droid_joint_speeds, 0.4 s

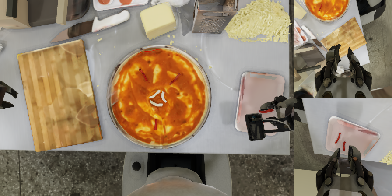R joints 68 -50 -95 -130 -35 -26 10, 252 -269 66, -4 21 -98, 98 19 0, 25. L joints 97 59 -65 -93 83 -37 76, 300 409 282, -15 -41 -90, -94 34 0, 20. Camera 302 11 833, -1 11 -99, 0 -99 -11

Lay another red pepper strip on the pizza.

[-0.02, 0.04, -0.06, 0.04, 0.00, 0.02, 0.00, 0.79, 0.00, 0.00, 0.00, 0.00, 0.00, 0.00, 0.00, 0.83]
